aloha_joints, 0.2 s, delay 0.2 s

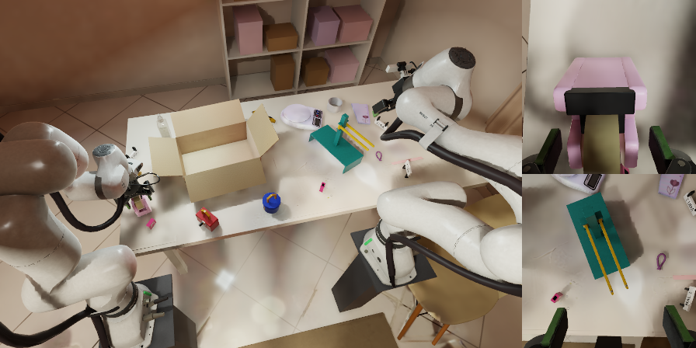R joints -2 -62 -8 -160 -3 125 -6, 346 -529 392, 45 1 -89, 3 -100 0, 85. L joints 7 6 -11 -156 4 162 -21, 396 446 47, 0 1 -100, 26 -97 -1, 79. Camera -306 84 1084, 57 -13 -81, -23 -97 0
[0.128, 0.098, -0.199, -2.730, 0.073, 2.824, -0.365, 0.93, -0.037, -1.081, -0.132, -2.800, -0.049, 2.184, -0.099, 1.00]

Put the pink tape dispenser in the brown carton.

[0.124, 0.100, -0.187, -2.731, 0.078, 2.826, -0.364, 0.93, -0.037, -1.081, -0.132, -2.800, -0.049, 2.184, -0.099, 1.00]
